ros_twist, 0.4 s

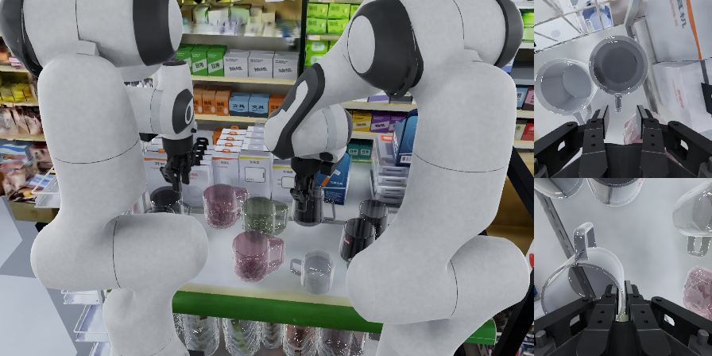R 443 -30 117, -4 1 -100, -94 35 4, 7. L 461 289 144, 3 4 -100, 95 -30 1, 32. Camera -472 -45 838, 81 10 -58, 12 -99 0

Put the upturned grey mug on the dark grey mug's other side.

right_twist: {linear: {x: -0.045, y: -0.028, z: 0.124}, angular: {x: 0.10, y: 0.28, z: -0.26}}
right_gripper: {position: 0.000}
left_twist: {linear: {x: -0.077, y: -0.041, z: 0.074}, angular: {x: -0.33, y: 0.19, z: -0.28}}
left_gripper: {position: 0.032}
